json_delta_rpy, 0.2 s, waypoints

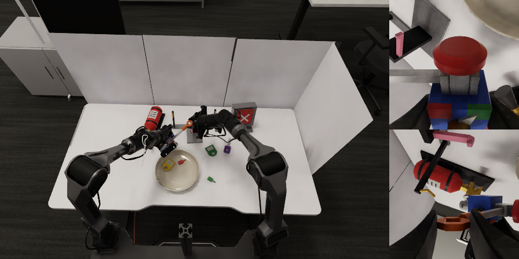R 437 -3 188, 35 65 -68, -92 10 -38, 30. L 404 112 132, 58 -22 -78, -46 71 -54, 48. Camera -153 -35 1028, 55 2 -83, 5 -100 1

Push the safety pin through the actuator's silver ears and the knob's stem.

{"right": {"position": {"x": -8.5, "y": 11.6, "z": -10.0}, "rotation": {"roll": 0.9, "pitch": 0.1, "yaw": -1.1}, "grip": 0.23}, "left": {"position": {"x": -0.2, "y": 0.3, "z": 0.5}, "rotation": {"roll": 0.4, "pitch": -0.1, "yaw": 0.4}, "grip": 0.37}}
